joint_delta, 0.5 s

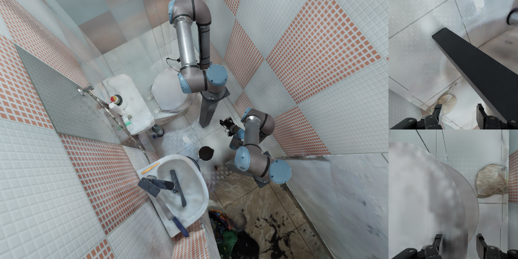R joints -22 -4 122 -208 -90 -201, -1 -656 705, 0 0 -100, -100 0 0, 50. L joints -52 42 71 -228 -55 -8, -100 -153 494, 7 -67 -73, 80 -40 45, 50. Camera 332 32 2267, -8 -14 -99, -86 51 0

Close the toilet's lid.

R439635332532500439499 L500500500500500500499
